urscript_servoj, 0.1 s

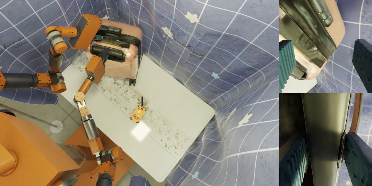R joints 132 -118 -146 -60 -51 51 -22, 555 200 387, 96 27 -6, 6 3 100, 30. L joints -128 -104 115 -119 10 118 -102, 588 237 502, 68 -11 -73, 72 -11 69, 52. Camera 269 -284 1439, 21 19 -96, 67 -75 0
servoj([2.3025, -2.0554, -2.5431, -1.0472, -0.8978, 0.8880, -0.3910]) # right
rq_move(168) # right
servoj([-2.2306, -1.8195, 2.0020, -2.0854, 0.1803, 2.0517, -1.7851]) # left
rq_move(105) # left

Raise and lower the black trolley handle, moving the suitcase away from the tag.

servoj([2.2924, -2.0500, -2.5471, -1.0685, -0.9017, 0.8951, -0.3878]) # right
rq_move(134) # right
servoj([-2.2364, -1.8162, 1.9902, -2.0983, 0.1658, 2.0600, -1.7767]) # left
rq_move(77) # left
